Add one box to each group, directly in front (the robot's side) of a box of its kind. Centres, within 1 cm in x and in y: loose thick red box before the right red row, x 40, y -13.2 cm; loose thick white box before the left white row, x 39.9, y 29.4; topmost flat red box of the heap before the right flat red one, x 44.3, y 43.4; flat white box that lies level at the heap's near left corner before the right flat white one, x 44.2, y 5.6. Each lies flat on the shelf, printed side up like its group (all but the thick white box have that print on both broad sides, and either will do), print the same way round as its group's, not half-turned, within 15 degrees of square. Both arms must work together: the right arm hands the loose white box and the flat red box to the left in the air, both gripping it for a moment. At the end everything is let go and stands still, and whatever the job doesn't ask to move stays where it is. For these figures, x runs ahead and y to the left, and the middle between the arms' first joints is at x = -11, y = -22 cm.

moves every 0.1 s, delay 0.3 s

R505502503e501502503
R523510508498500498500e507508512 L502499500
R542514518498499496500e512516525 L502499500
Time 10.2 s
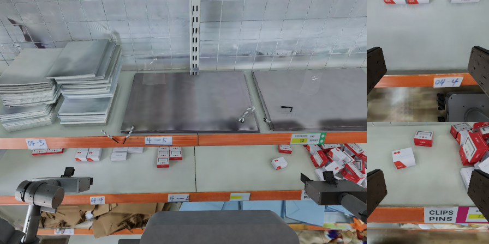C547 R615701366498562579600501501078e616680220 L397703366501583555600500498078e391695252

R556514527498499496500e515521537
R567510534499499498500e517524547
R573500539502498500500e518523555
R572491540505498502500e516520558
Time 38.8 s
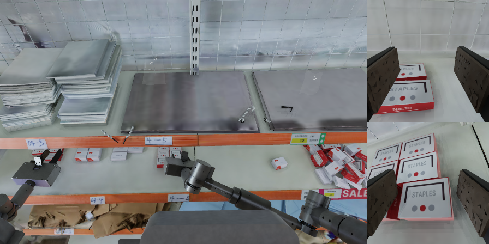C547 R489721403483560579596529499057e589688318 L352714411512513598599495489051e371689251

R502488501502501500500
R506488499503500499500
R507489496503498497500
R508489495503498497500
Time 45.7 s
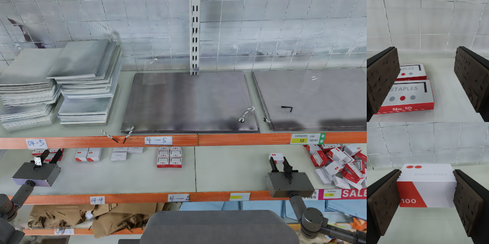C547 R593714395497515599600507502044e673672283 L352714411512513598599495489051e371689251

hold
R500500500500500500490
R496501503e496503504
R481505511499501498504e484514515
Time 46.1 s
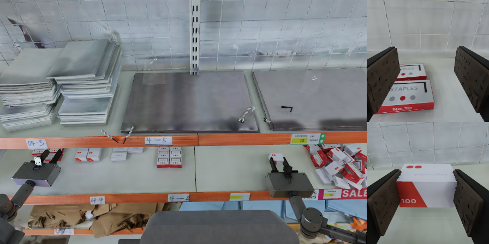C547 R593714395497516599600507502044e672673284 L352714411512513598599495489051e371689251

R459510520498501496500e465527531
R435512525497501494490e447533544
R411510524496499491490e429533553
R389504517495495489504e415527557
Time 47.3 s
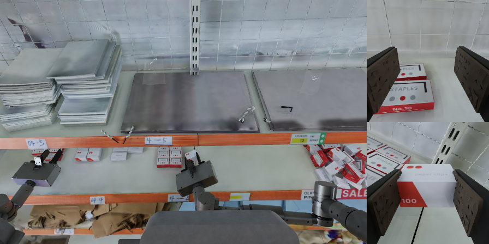C547 R495712396488529595587457524044e598685325 L352714411512513598599495489051e371689251

R497499499
R500500500500500500490
hold
R500500500500500500504
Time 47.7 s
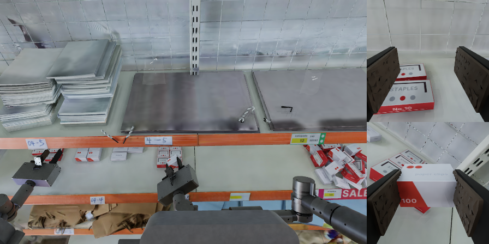C547 R485710390486529595582450527044e586682327 L352714411512513598599495489051e371689251

L518498506500505499500e500501505
R500500500500500500490 L567491519501516497500e500505518
L625482527501530494500e501508533
R500501500500500500504 L668473519500541493500e502509548
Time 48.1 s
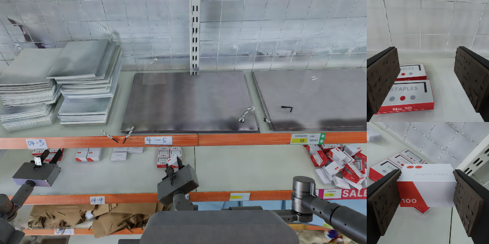C547 R485710390486529595582450527044e586682327 L354714412514513598599494487051e371690254

L605483507500526497500e502505530
R500500500500500500490 L609483492499528499500e503504535
L656479470496543501500e505504552
R500500500500500500504 L602483477498529501500e505502536
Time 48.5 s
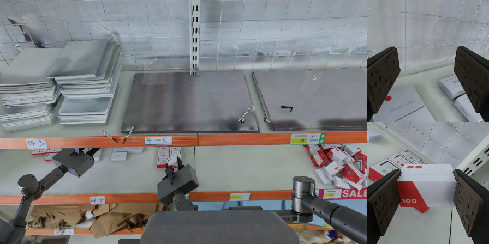C547 R485710390486529595582450527044e586682327 L408706419557510581582486444051e372692268

L582488469498526504500e506500534
R500500500500500500490 L599493447495534508500e508498542
L585493447497531509500e508497540
R500500500500500500504 L545498468499518506500e505497524
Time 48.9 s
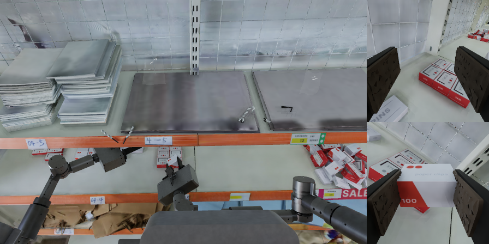C547 R485710390486529595582450527044e586682327 L454701407587517546548484414051e374693283

L516499488499506502500e502499509
R500500500500500500490 L502500498
hold
R500500500500500500504
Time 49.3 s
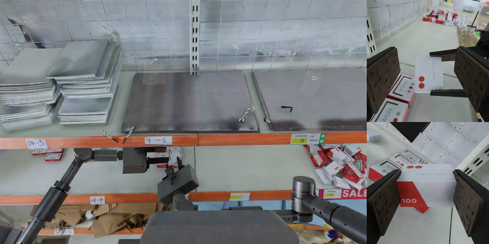C547 R485710390486529595582450527044e586682327 L479699392595525516521483404051e377692294

hold
R500500500500500500490 L504505500
L508509500
R500500500500500500504e502512483 L505506500
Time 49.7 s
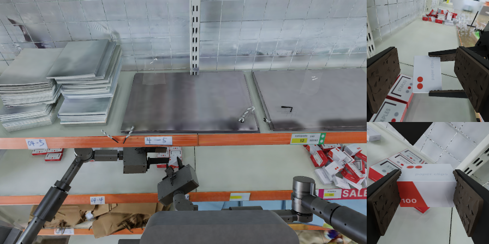C547 R485710390486529595582450527044e586683326 L479699392595525516521483404051e377692295

Re502515478 L505505500
R501501500500500500490 L507507500
L508508500
R500499500500500500504e500511482 L509507501
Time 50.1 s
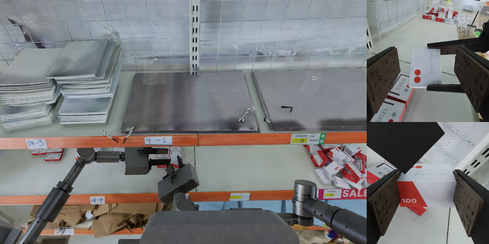C547 R486710391487529595582450527044e586684324 L481702392595526516521483404051e378693294

Re501512479 L508506501
R501501500500500500490 L507505500
L505503500
R501500501500500500504 L503501500
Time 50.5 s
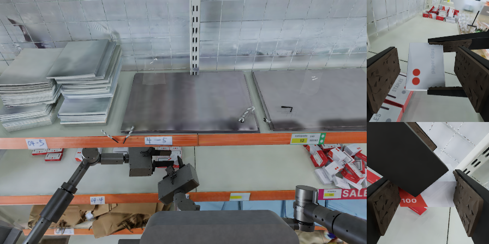C547 R486710391487529595582450527044e587686321 L484706392595526516521482404051e380694295

Re499506489 L501501500500500499473
R500500500500500500490e499505491 L500500500500500499473
L500500501500500500491
R500499501500500500504 L500500500500500500494
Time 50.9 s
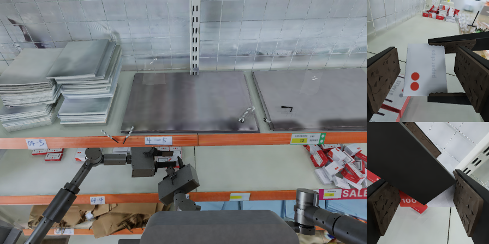C547 R486709391487529595582450527044e587688319 L486707392595525517521483404034e381694295

L500500500500500500494
R500500500500500500490 L500500500500500500494
L500499500500500500504
R500500500500500500504
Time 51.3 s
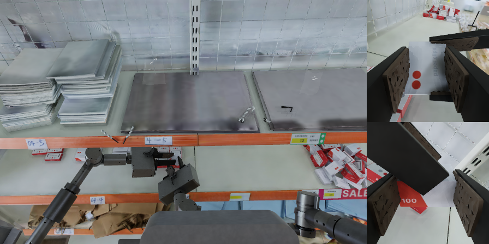C547 R486709391487529595582450527044e587688317 L486707392595525517521483404031e381694295

hold
R500500500500500500490
R500500500500500500520
R500500500500500500521
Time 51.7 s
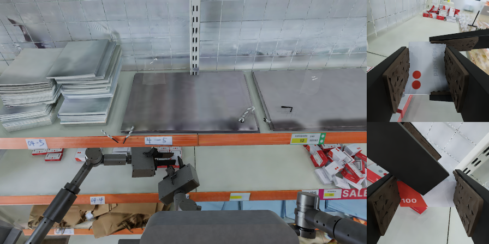C547 R486709391487529595582450527044e587688317 L486707392595525517521483404031e381694295

R500500500500500500508
hold
hold
hold
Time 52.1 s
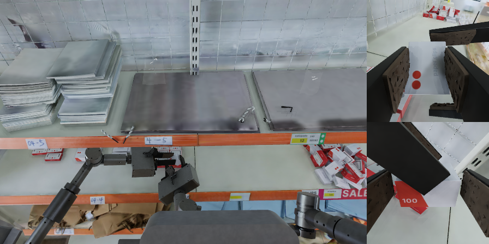C547 R486709391487529595582450527064e587688317 L486707392595525517521483404031e381694295

R501497497 L498495500
R502493494 L496489500
R501495495 L497492501
R502496495 L497492501
R502493493 L496488500
R502492491 L495487500
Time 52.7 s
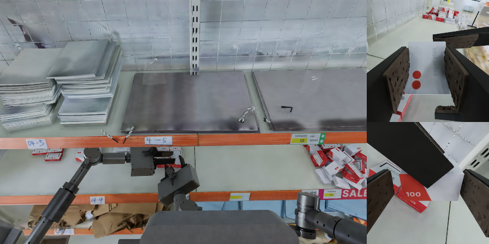C547 R486708389486529595582450527064e587689317 L485704392595525516521483404031e380694295

R501496494 L497492501
R501496495500500500514 L497492500
R502493493500500500514 L496488500
R502493493 L496489501
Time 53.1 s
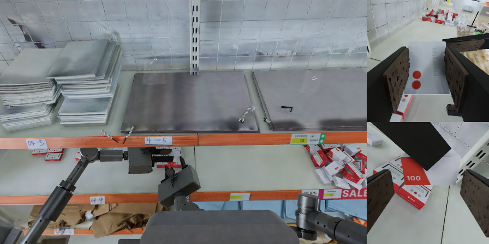C547 R486705386486529595582450527064e588689316 L484699392595525516521483404031e379693296

R501497496e499502495 L498495501
Re499502495
hold
hold
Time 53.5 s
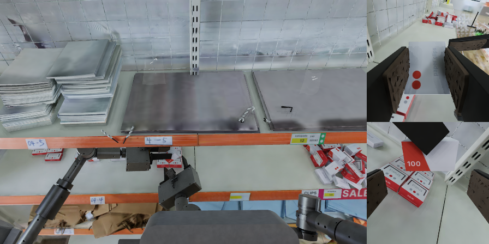C547 R487703384487529595582450527077e588690315 L482696392595525516521483404031e378692296

hold
L486507504501500502500e495499499
L448525514503499508500e483494497
L402543521504498515500e469489494
L364548519505497519500e459483491
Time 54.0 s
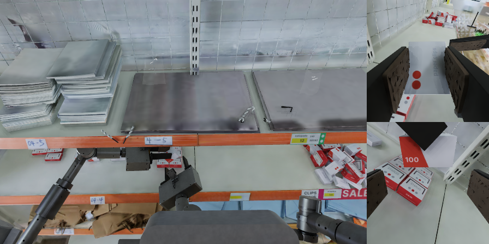C547 R488703384487529595582450527077e588690315 L480696393595526516521483404031e375691296

L344539509505498519500e454479489
L343524495504500517500e455475489
L360509484504501513500e460475489
L393498479503501509500e470480490
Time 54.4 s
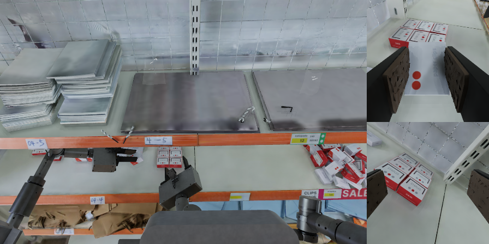C547 R488703384487529595582450527077e588690315 L427715400585548521525497403031e362685294

L435494485502500505500e482487493
L476497494e493495497
L496500499
hold
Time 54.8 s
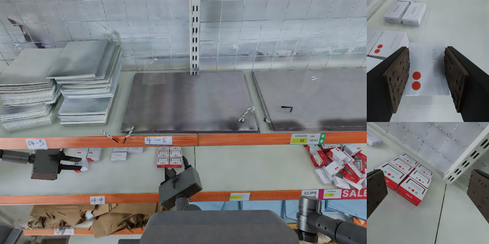C547 R488703384487529595582450527077e588690315 L380715393578558523524506403031e349678290

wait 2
L501502503499503502500
L502505505498506504500
L502507507497509507500
L502508509496511508500
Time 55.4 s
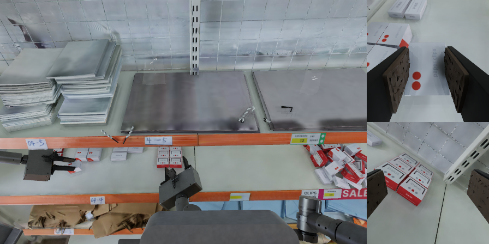C547 R488703384487529595582450527077e588690315 L379716393578559522523505403031e347676291

L502507509497511507500
L502506508497510507500
L502505507498506505500
L501504505499503502500
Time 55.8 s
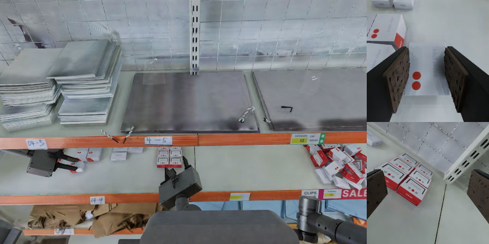C547 R488703384487529595582450527077e588690315 L381719396573568506507502400031e347672302

L500503503
L500502501
L500500501500500500514
L500500500500500500511
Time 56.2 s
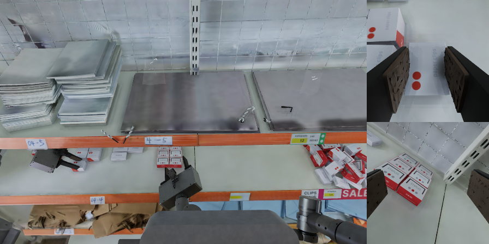C547 R488703384487529595582450527077e588690315 L381721398570571500500499400031e348669309

hold
hold
hold
hold
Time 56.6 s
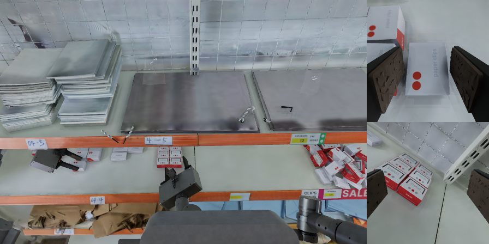C547 R488703384487529595582450527077e588690315 L381721398570571500500500400042e348670308

L501498500509500500500
L502496500517500500500
L502497497519500500500
L501498494518500500500
L501499500510500500500
L499502504
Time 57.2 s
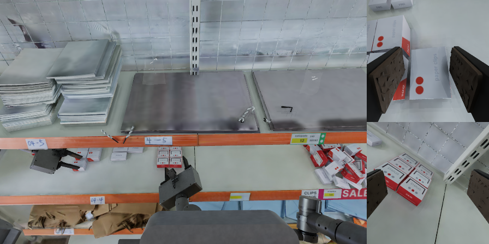C547 R488703384487529595582450527077e588690315 L382719398570570514499520402042e347673301

L500500507
L500500506
L500494502500501496500
L501487498500502492500
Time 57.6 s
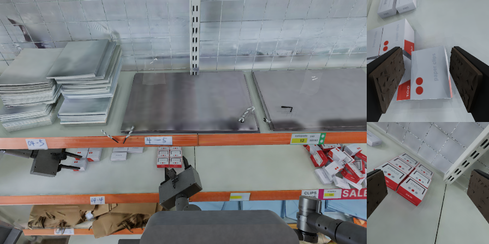C547 R488703384487529595582450527077e588690315 L382720399570568520499529404042e348675296

L504487495500501492500
L506489494499500493500
L506490493499500493500
L504494495500500495500
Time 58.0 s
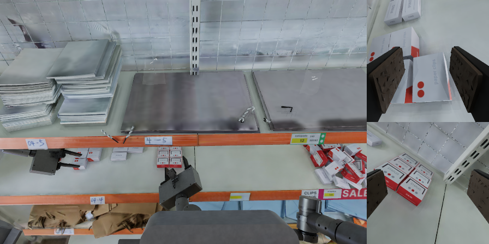C547 R488703384487529595582450527077e588690315 L383716399576562519500529404042e348675297

L504494495500500495507
L506490494499500493507
L506490493499501493500
L503495496500501497500
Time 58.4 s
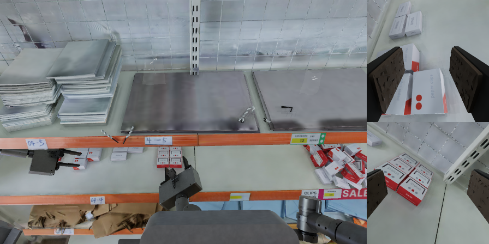C547 R488703384487529595582450527077e588690315 L385712397581555518503528404047e349676296

hold
hold
hold
hold
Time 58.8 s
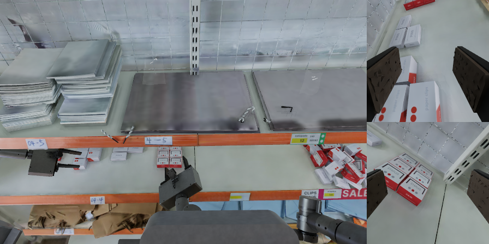C547 R488703384487529595582450527077e588690314 L387709395585550517503527404049e349677296

R510502506499504501500e501501498
R539507521498514504500e508504494
R577515535498525509500e518508489
R615523541499536511500e527512483
R646528534501544511500e531513477
R666530518504548510500e535512474
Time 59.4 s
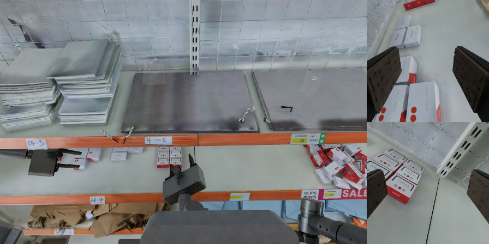C547 R503705392503530595590457511077e592692311 L387709395585550517503527404049e349677296

R675527497508550506500e537510471
R669521476511548502500e535508470
R653513460512543499500e533505471
R626505453512536496500e529503474
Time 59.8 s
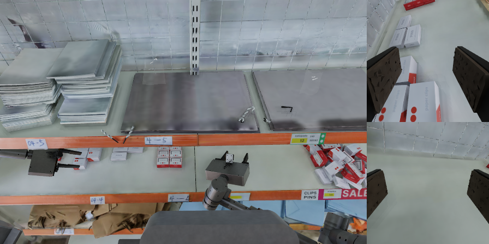C547 R572717401560530574580474446077e605697301 L387709395585550517503527404049e349677296

R594501457510527495500e522501480
R553498473506516496500e512500488
R519499489502506498500e504500496
R503500498
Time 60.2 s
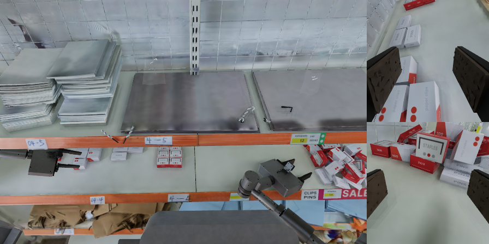C547 R627721383592517535537485408077e617699291 L387709395585550517503527404049e349677296

hold
hold
hold
R502503501503503502500
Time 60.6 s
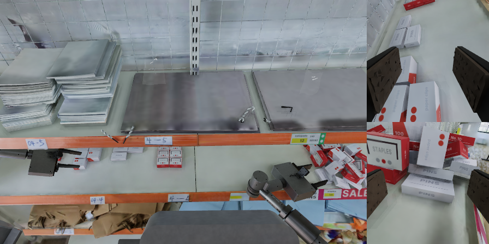C547 R632720380594515530532486406077e618699290 L387709395585550517503527404049e349677296

R504505501505506503500
R507506501506508503500
R508507501508510503500
R510506502506507502500
R511505503503503501500
R511505502
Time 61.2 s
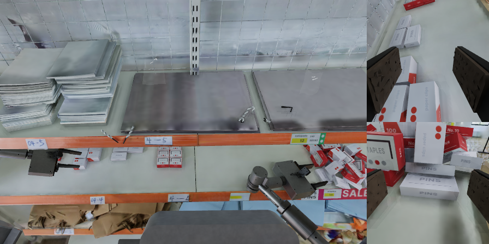C547 R635723381596517521522498402077e616698292 L387709395585550517503527404049e349677296

R511504502
R507502501
R504502500
R500500500500500500500
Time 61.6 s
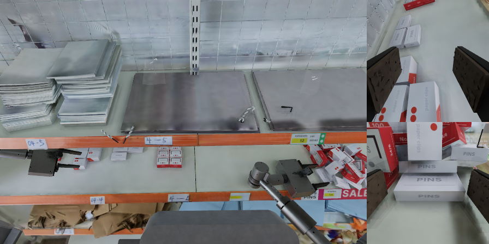C547 R638724382597517519519500402077e616698294 L387709395585550517503527404049e349677296

R500500500500500500500
R505505498
hold
hold
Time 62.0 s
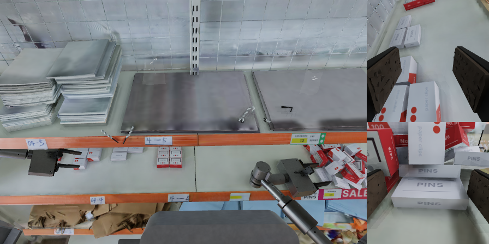C547 R638724382597518519520500402077e616698294 L387709395585550517503527404049e349677296

hold
R501501498
R501501497
R502502497
R503503498
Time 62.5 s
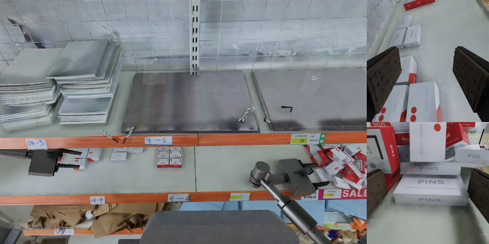C547 R638724382596518519520500402077e616698294 L387709395585550517503527404049e349677296

R502503498
R501502499
R501502499501501500482
R501502499501501500482
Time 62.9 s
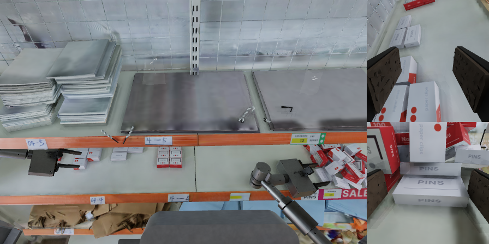C547 R639724382596518520520500402077e616698293 L387709395585550517503527404049e349677296

R501502499501500501492
R501502499502500501492
R501502498501501500492
R496502498
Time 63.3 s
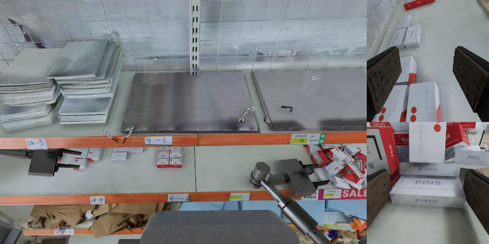C547 R639724382596517520520500402068e616698294 L387709395585550517503527404049e349677296

R491501497
R490501497
R490501497
R489501498
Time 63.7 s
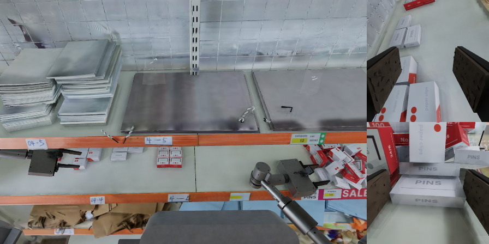C547 R639724382597516519519500402068e615698294 L387709395585550517503527404049e349677296

R489501498
R489497499500498501490
R488495500500496501490
R493497500
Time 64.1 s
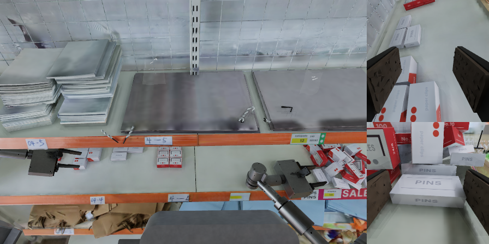C547 R634724381597517519519500402068e613698294 L387709395585550517503527404049e349677296

R495495502499497500490
R493491504498495500490
R492489504498494499490
R492489504498494499490
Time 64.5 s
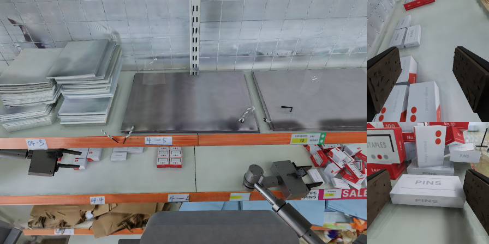C547 R630723380596518523523500403068e613698292 L387709395585550517503527404049e349677296

R495493503499496500490
R495494503499496500490
R493491504498495500490
R492490504498494500490
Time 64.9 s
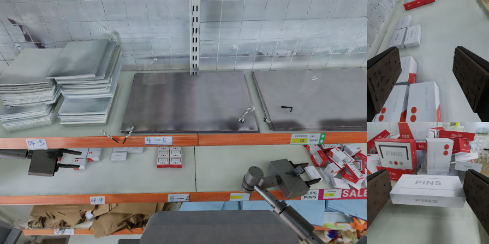C547 R627719382594518529530497405068e615699291 L387709395585550517503527404049e349677296

R493492503498495500490
R497496501
hold
hold
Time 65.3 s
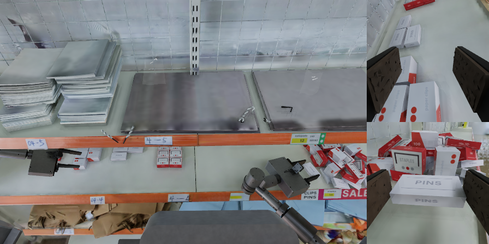C547 R624715383591519536538494408068e616699290 L387709395585550517503527404049e349677296

hold
R491501506498497501490e498500504
R465504520494489503490e492499513
R431506536488479504490e484497524
R400505546484470503490e477494534
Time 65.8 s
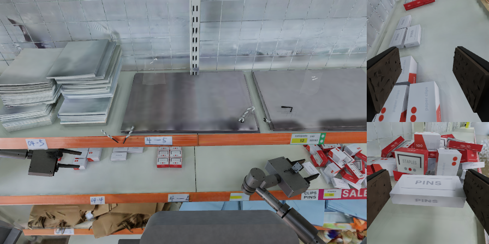C547 R623715384590520537540493408068e615698292 L387709395585550517503527404049e349677296

R375501545483463502490e472490541
R357494536483458499490e469486544
R351490521485455494490e466482543
R354486506488455491490e467480540
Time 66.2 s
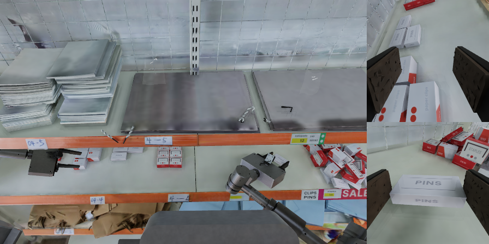C547 R583717402567535565574477437068e608696303 L387709395585550517503527404049e349677296

R369485492491459489490e468478535
R393488483495465489490e473480528
R422491482497473491490e480484520
R455495487498484494490e488490512
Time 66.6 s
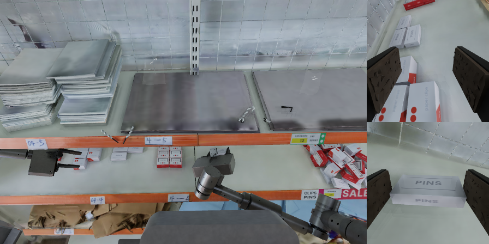C547 R528713406526545586591460493068e597689318 L387709395585550517503527404049e349677296

R484498495500495498490e495496505
R497499500
hold
hold
